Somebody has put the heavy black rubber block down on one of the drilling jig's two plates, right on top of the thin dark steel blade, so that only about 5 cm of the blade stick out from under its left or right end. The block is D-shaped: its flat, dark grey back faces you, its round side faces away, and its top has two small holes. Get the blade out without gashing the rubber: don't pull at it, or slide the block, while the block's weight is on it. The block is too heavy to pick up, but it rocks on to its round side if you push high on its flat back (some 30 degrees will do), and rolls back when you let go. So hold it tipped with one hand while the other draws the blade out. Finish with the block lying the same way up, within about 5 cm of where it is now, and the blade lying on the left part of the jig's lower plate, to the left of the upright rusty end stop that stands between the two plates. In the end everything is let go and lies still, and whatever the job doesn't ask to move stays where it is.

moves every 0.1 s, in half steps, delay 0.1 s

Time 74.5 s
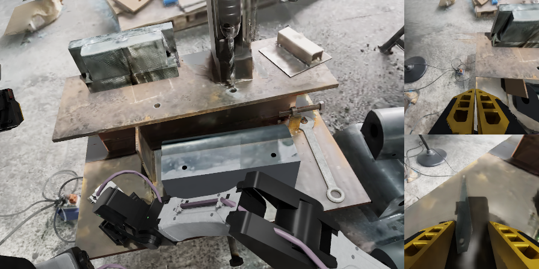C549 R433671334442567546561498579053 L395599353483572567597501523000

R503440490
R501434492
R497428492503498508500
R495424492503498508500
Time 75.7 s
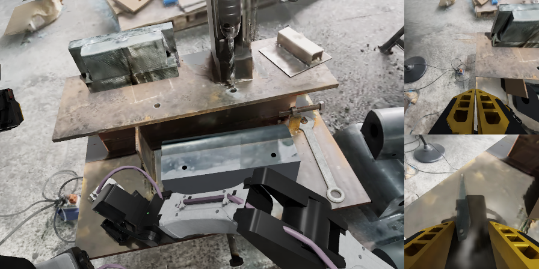C549 R435664334443568546561498579053 L395599353483572567597501523000

R494460497501500506500
R498488496
R496504496
R496504496
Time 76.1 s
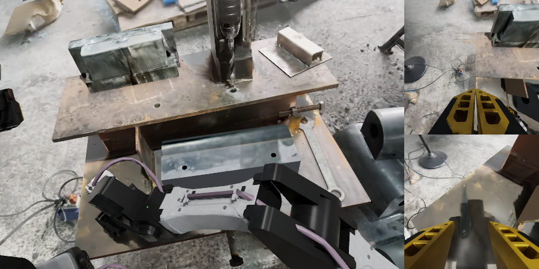C549 R435660334442567547561498579053 L395599353483572567597501523000

R496504496
R496504496
R496502496
R496502498
R496502498
R496502498
R496502498
R496502500
R498504500
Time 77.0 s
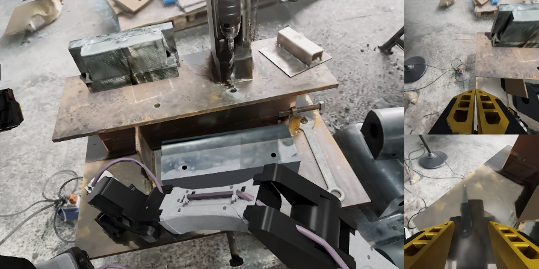C549 R435660333442566547561498579053 L395599353483572567597501523000

R498506500
R500508500
R500508500
R502510500
R502510500
R502510500
R502510500
R502508500
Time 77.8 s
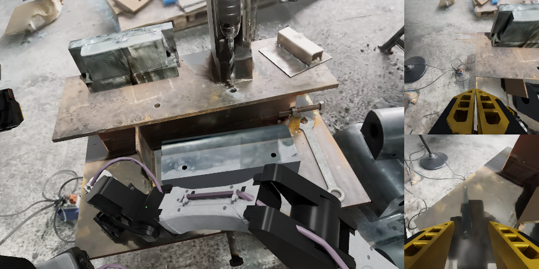C549 R434660334442566547561498579053 L395599353483572567597501523000

R500504500
hold
hold
hold
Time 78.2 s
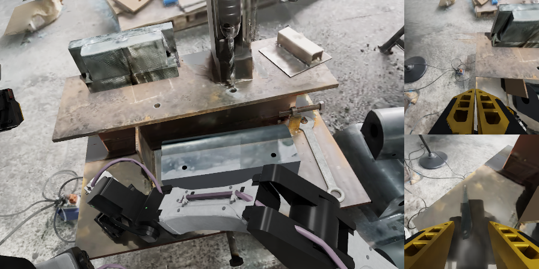C549 R434661333442567547561498579053 L395599353483572567597501523000

hold
hold
hold
hold
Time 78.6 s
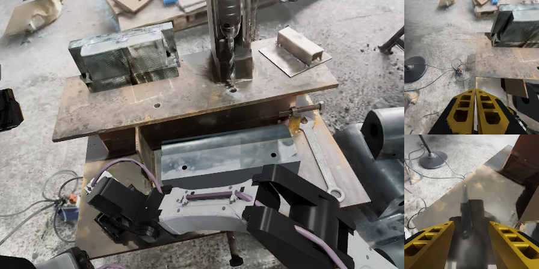C549 R434661333442567547561498579053 L395599353483572567597501523000

done
